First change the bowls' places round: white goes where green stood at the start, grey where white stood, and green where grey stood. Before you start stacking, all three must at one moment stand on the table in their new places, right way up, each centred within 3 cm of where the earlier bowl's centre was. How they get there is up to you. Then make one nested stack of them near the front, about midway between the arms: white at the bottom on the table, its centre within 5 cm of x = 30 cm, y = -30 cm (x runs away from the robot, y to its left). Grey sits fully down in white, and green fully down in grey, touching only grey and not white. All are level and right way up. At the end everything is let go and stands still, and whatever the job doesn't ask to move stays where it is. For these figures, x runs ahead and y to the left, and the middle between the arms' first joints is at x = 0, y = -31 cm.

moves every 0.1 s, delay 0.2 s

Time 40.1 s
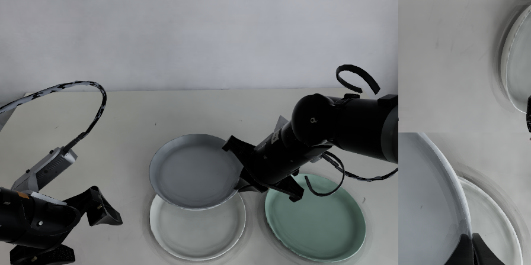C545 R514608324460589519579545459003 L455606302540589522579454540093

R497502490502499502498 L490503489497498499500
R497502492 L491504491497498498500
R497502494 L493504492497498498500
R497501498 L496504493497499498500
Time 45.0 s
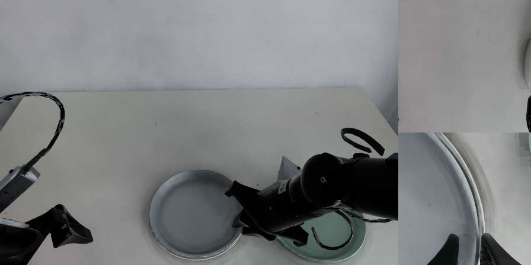C545 R514617311457588520580547462018 L446606295540588524576453544093

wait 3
R503494498
R506487497
R511476495500500500507
R515469494499500500507
R525472494499503500509
R532477494499506500506
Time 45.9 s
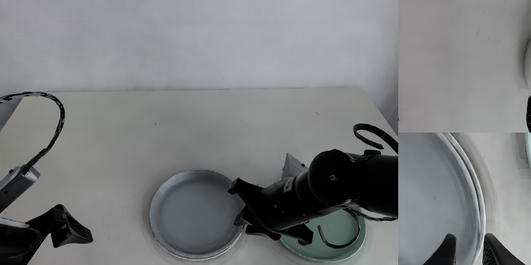C545 R515613310457588520580548463023 L446606295540588524576453544093

R539486494500509499500
R543494492498510499500
R545499491498511499500
R544501491498511499500
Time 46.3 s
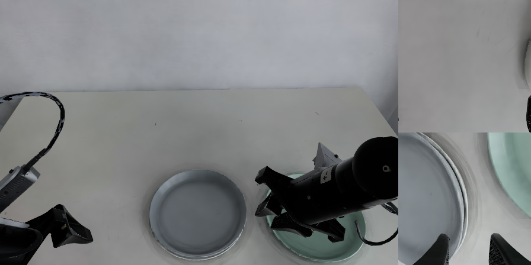C545 R525605309457587524577549459030 L446606295540588524576453544093

R543502491498510499500
R543502491498510499500
R543502492498510499500
R543502491498510499500
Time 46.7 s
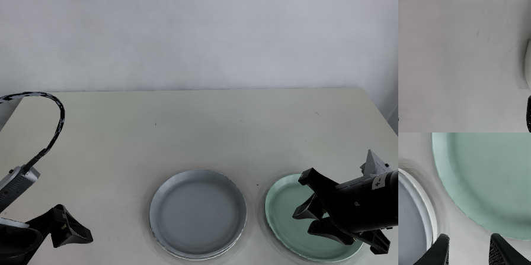C545 R539604306461587529571549449030 L446606295540588524576453544093

R540502491497510500500
R535503491497509500500
R526503492497507501500
R520504493496506501500
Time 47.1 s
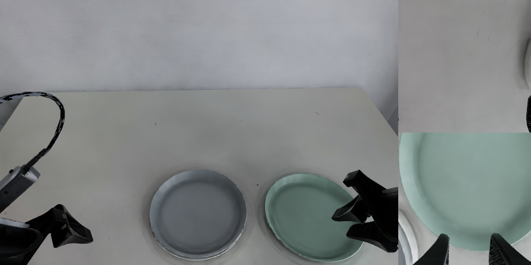C545 R553603305466587535565548441030 L446606295540588524576453544093

R517504494496505501500
R514504494496504502500
R512504494497503502500
R507505495497502502500
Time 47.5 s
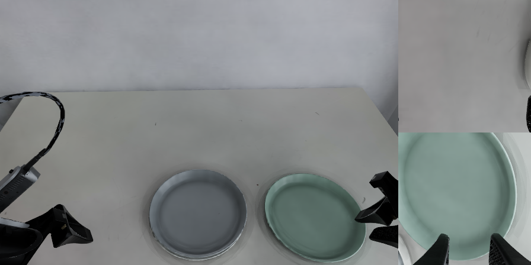C545 R560603304469588537561548437030 L446606295540588524576453544093

R505504495496502502500
R505504496496502502500
R506504495496502502500
R507504496497502502500
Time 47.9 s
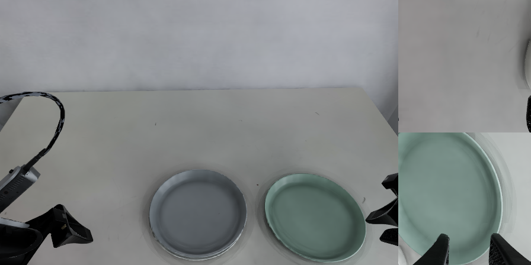C545 R564603303470588538559548436030 L446606295540588524576453544093

R505503496497502502500
R501503497497501502500
R498504496496501503500
R498504497496500503500
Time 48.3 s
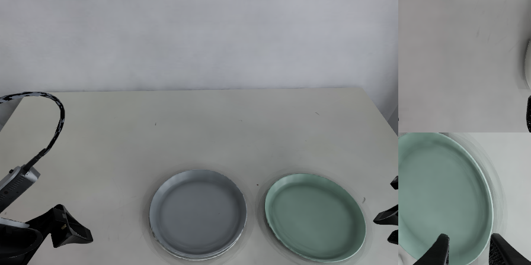C545 R567603303471588539558548434030 L446606295540588524576453544093

R498504497496500503500
R498504497497500503500
R498504498497501502500
R498503499
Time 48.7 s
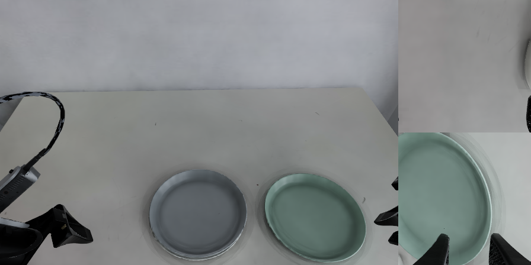C545 R567603302471588538558548434030 L446606295540588524576453544093

R499503499
R499502499
hold
hold
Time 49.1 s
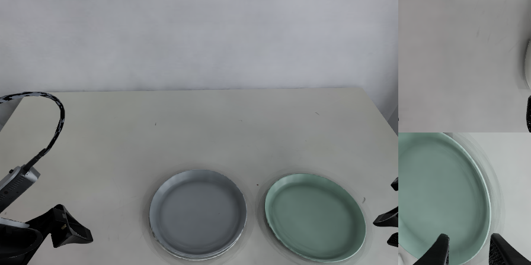C545 R567604302470588537557547433030 L446606295540588524576453544093

hold
R501506497
R501512495
R501519494
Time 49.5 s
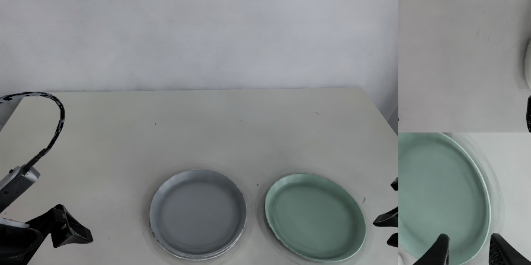C545 R567604302470588536556547432030 L446606295540588524576453544093

R502523496
R502523499
R501522502
R500520504
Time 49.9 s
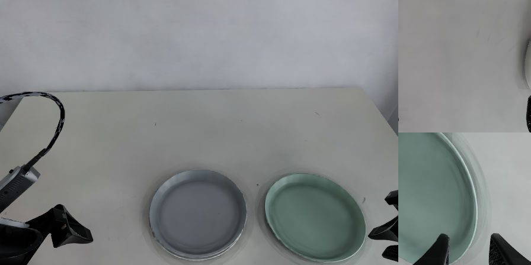C545 R566610299469589534557546432030 L446606295540588524576453544093

R498518505
R497516506
R497514506
R498509505
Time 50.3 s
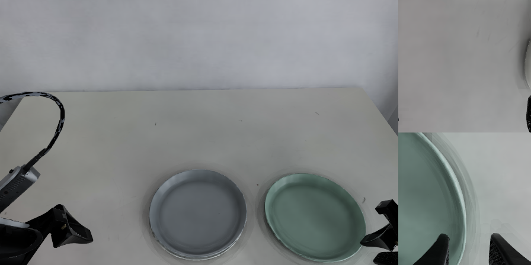C545 R565616300469588535556547431030 L446606295540588524576453544093

R498507504501499499491
R498507503501499499491
R498506503501499499495
R498506503
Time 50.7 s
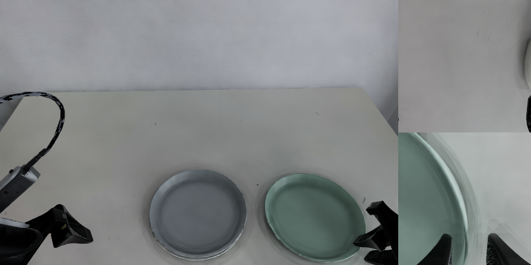C545 R564619302469588536555547431026 L446606295540588524576453544093

R498506503
R498506502501498499495
R499505502501498499495
R499503501
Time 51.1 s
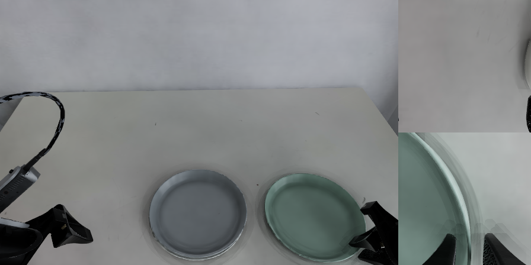C545 R563622303469588536555547431021 L446606295540588524576453544093

hold
hold
hold
hold
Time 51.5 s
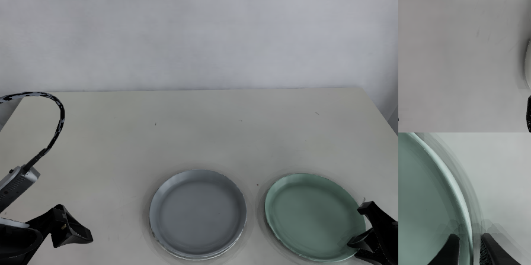C545 R563623304469588536555548432017 L446606295540588524576453544093

hold
hold
R501499500501500500483
R501499500501500500483
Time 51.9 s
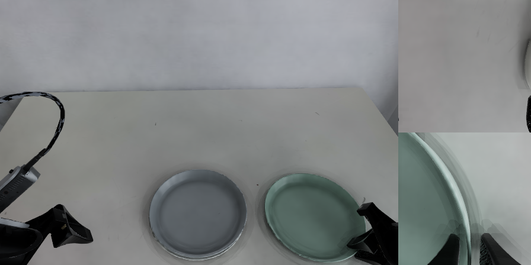C545 R563623303469588536556547432017 L446606295540588524576453544093

hold
hold
hold
hold
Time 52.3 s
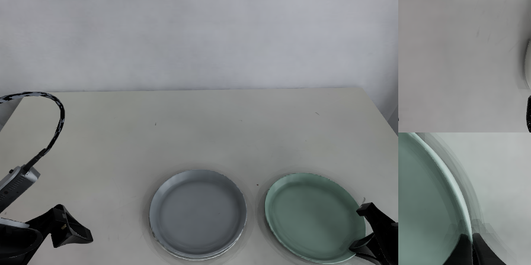C545 R563623303469588536557548433004 L446606295540588524576453544093

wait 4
R500494500
R499488500
R497478501
R494469503499499500497
R487463506500497500497
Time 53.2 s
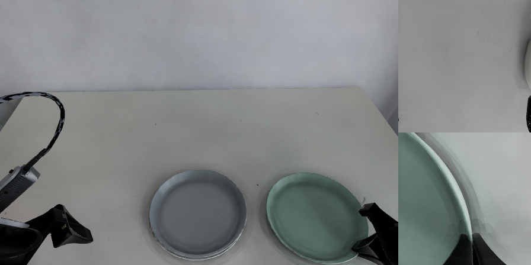C545 R563621303470588537557547433004 L446606295540588524576453544093

R482463507500496501497
R474469508500495501497
R469475510500494501497
R464482512501493500497
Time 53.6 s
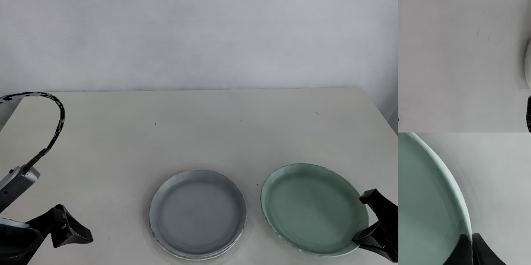C545 R559612303468588534560547435004 L446606295540588524576453544093

R462488513502492500497
R461493514501492501497
R461495517502492501497
R460495519503493501497
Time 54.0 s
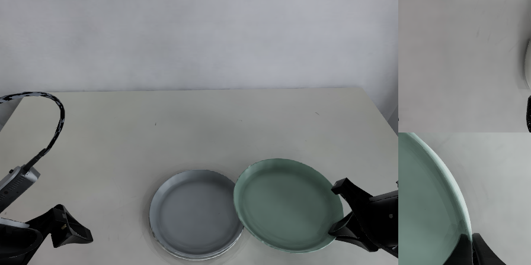C545 R548608303464589529567546441004 L446606295540588524576453544093

R459495520504493501497
R459495520505493501497
R459495520505493501497
R460495519505493501497
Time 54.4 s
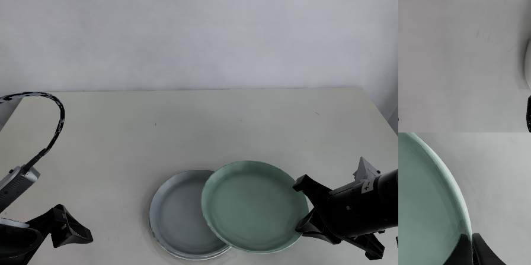C545 R537608305462589523572545447004 L446606295540588524576453544093

R464494518505494501497
R470493517505496502497
R475492516505497502497
R478492515505498502497
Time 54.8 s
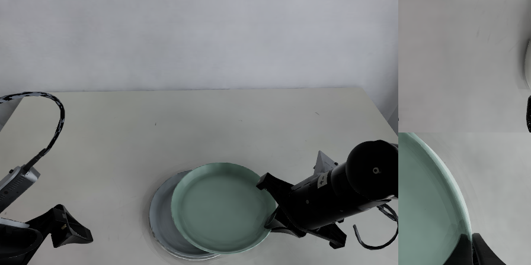C545 R524610308460590519578544455004 L446606295540588524576453544093

R480491514505498502497
R482490514505499502497
R486490513506500503497
R487489512506500503497
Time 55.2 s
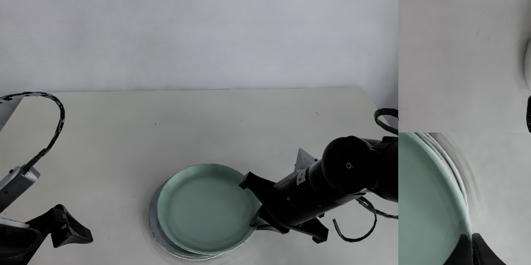C545 R519611310459590516580544459004 L446606295540588524576453544093

R486489512506500503497
R485489512505499502497
R484489513505499503497
R488489512505500503497
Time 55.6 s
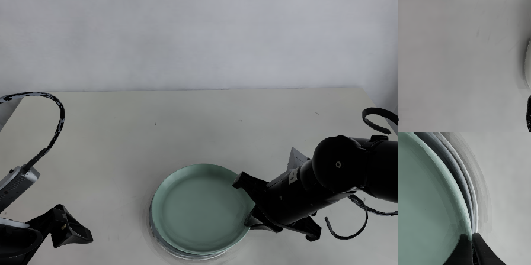C545 R517612310459590516581544460004 L446606295540588524576453544093

R491488510505501503497
R492488510505501503497
R492487510505501503497
R492487510506501503497
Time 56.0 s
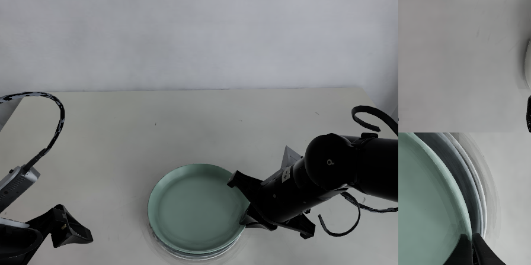C545 R515612311459590515581544461004 L446606295540588524576453544093

R492487510506501503497
R494489508505501502497
R496491506503501502497
R498494504
R499496502
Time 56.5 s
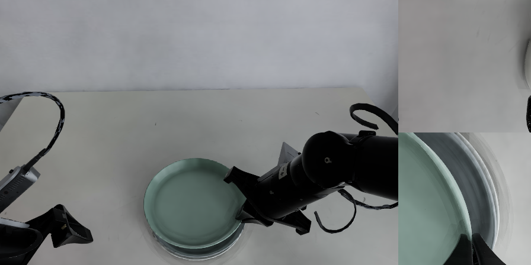C545 R513610313458589518580546462004 L446606295540588524576453544093

R500498501
hold
hold
hold
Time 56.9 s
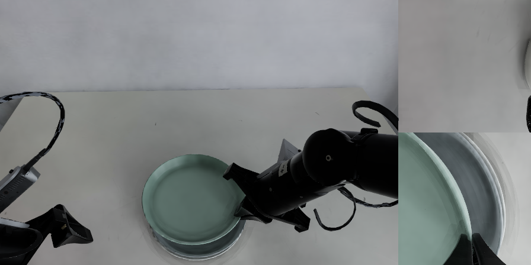C545 R513609313457588519580547462004 L446606295540588524576453544093

hold
R502504499
R504507497
R505508497
R505511495
R505512496
R505513496
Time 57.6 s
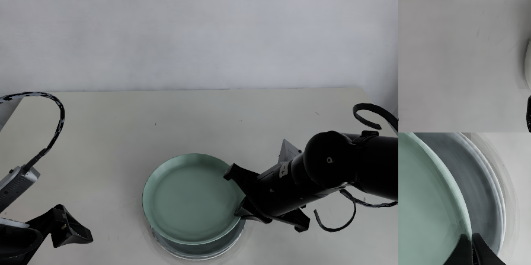C545 R513610313457588520580548463004 L446606295540588524576453544093

R505512496
R505513496
R504514496
R504513496
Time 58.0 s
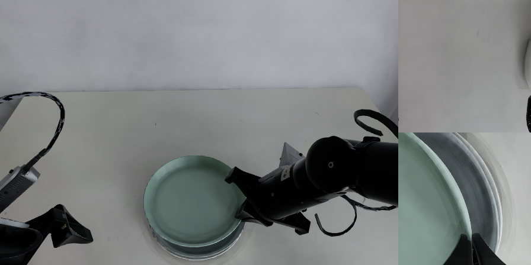C545 R513611313456587521579549464004 L446606295540588524576453544093

R504511496
R504510496
R504509496
R504509496
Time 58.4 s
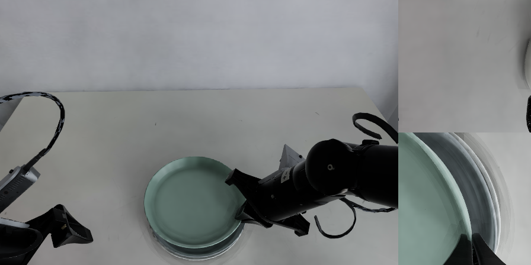C545 R514612313456587522579549464004 L446606295540588524576453544093

R504509496497500498497
R503507496
R502505497
R502503498
